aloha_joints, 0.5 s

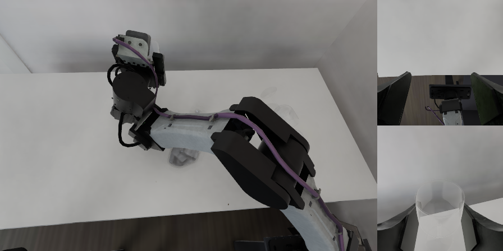R joints 54 138 96 62 67 -15, 470 56 177, 96 -25 13, -25 -97 -4, 57. L joints 12 86 110 -88 5 10, 273 357 299, 45 0 -89, 0 -100 0, 87. Camera 51 0 563, 48 -7 -88, -7 -100 4
[0.204, 1.503, 1.927, -1.538, 0.090, 0.182, 1.00, 0.936, 2.415, 1.671, 1.080, 1.174, -0.270, 0.65]

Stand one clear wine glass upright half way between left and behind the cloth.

[0.204, 1.503, 1.927, -1.538, 0.090, 0.182, 1.00, 0.970, 2.559, 1.718, 1.205, 1.191, -0.261, 0.18]
